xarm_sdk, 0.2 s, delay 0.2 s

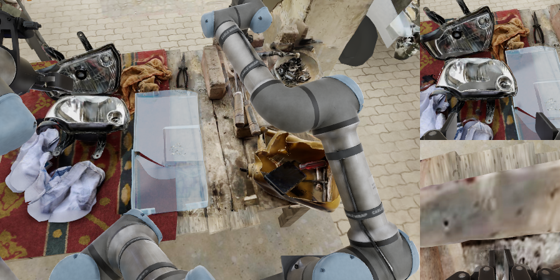R 877 -116 81, 6 0 -100, 1 -100 0, 13. L 377 363 429, 49 0 -87, -2 -100 -1, 88. Camera -38 17 923, 50 -2 -87, -1 -100 2
right.set_servo_cartesian([877.3, -115.9, 80.9, 179.9, -3.2, 0.4])
right.set_gripper_position(129)
left.set_servo_cartesian([377.5, 362.9, 429.4, -179.0, -29.4, -1.6])
left.set_gripper_position(849)

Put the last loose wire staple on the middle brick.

right.set_servo_cartesian([875.2, -115.7, 104.9, 180.0, -4.1, 0.4])
right.set_gripper_position(128)
left.set_gripper_position(850)
